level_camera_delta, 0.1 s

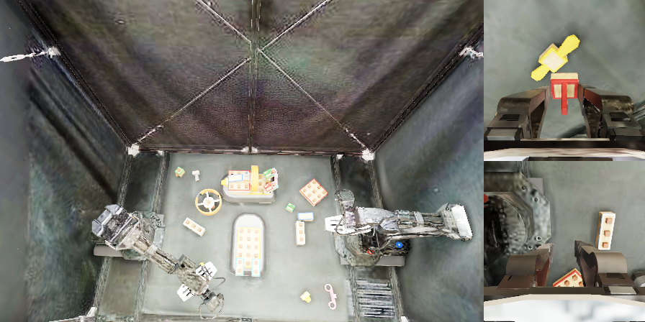R 358 1027 209, 0 100 -1, -100 0 3, 27. L -186 1152 66, -21 96 17, -73 -4 -68, 30. Camera 1228, 0 90 44, 100 0 0

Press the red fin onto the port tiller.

R500500500500500500501 L530487502499512497470
